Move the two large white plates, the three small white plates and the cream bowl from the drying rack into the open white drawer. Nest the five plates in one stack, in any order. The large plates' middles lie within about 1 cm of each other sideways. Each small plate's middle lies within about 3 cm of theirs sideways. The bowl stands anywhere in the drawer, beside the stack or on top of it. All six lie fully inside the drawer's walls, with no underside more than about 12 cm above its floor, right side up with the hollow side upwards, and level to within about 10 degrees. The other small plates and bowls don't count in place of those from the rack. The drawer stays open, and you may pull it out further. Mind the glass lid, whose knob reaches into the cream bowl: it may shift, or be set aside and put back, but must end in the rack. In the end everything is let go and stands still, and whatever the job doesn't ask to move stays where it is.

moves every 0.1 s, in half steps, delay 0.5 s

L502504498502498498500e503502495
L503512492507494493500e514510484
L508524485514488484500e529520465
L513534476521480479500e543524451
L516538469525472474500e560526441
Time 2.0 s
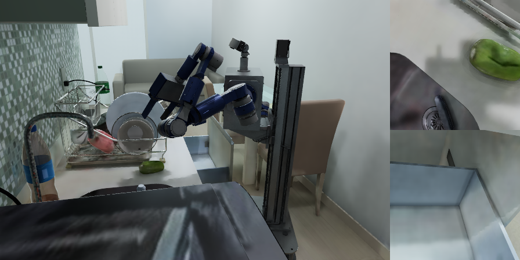C520 R471660729408536513503474597086e614643724 L453586517443582512565536567086e477583479

L519534465528468472500e575518432
L520526461530464471500e587508431
L518512459530460473500e593490434
L513494464529458478500e596468439
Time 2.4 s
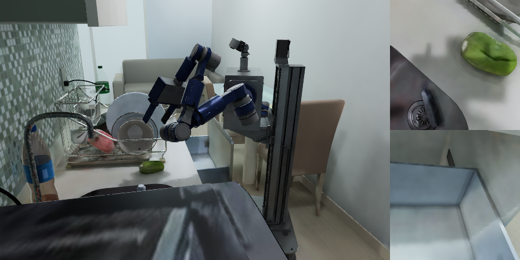C520 R471660729408536513503474597086e614643724 L455591514451586516562522576086e484586472

L506476471526456482500e594446450
L495458481520458487500e582426464
L481442497517464493500e568408478
L471432520516470498500e549400493
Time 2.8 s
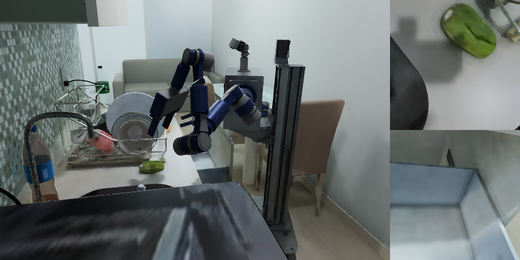C520 R471660729408536513503474597086e614643724 L459596506465590525540491591086e500586459

L464428544514478498500e526394510
L457430567512486500500e503396524
L455436590512492500500e487404534
L459446605510498499500e472414543
